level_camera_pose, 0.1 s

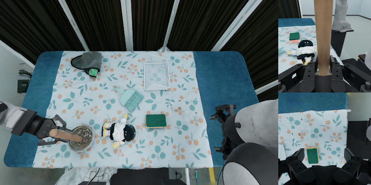R 246 439 37, 0 100 1, -6 1 -100, 85. L -305 590 38, 88 37 -31, -31 -5 -95, 25. Camera 746, 0 93 37, 100 0 0
R562610259500600501494501400085 L424647260588537469469495405025

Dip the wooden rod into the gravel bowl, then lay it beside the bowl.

L425648261590534471470500405000
